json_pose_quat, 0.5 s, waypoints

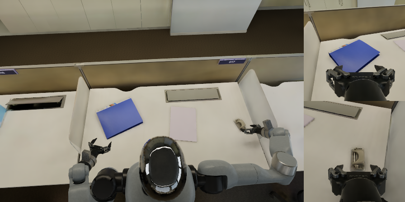R 402 -715 56, 54 18 -82, 32 -95 0, 88. L 308 333 199, 80 -23 -55, -28 -96 -1, 102. Camera -108 33 1344, 52 -2 -85, -5 -100 0
{"right": {"position": [0.402, -0.715, 0.056], "rotation": [0.047, -0.942, -0.156, -0.294], "gripper": 0.088}, "left": {"position": [0.308, 0.333, 0.199], "rotation": [0.066, 0.870, -0.128, 0.471], "gripper": 0.102}}

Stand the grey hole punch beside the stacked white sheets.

{"right": {"position": [0.435, -0.709, 0.013], "rotation": [0.053, -0.938, -0.169, -0.296]}}
